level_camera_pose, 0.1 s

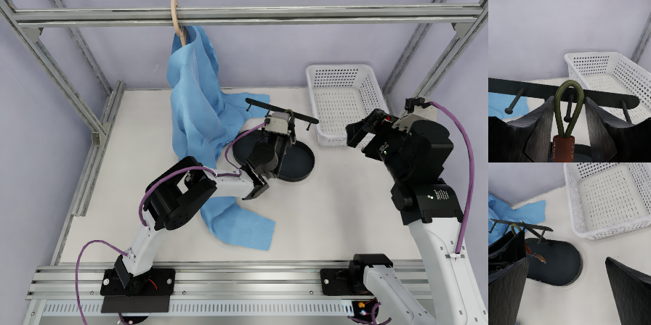R 288 548 411, -3 28 96, 93 35 -8, 84. L 119 647 540, 30 -24 92, 93 -13 -33, 33. Camera 855, -1 86 51, 100 1 0
R572637353497528596593535492084 L530662385530476592593487467033

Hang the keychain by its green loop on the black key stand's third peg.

L530665385530478593593488467026
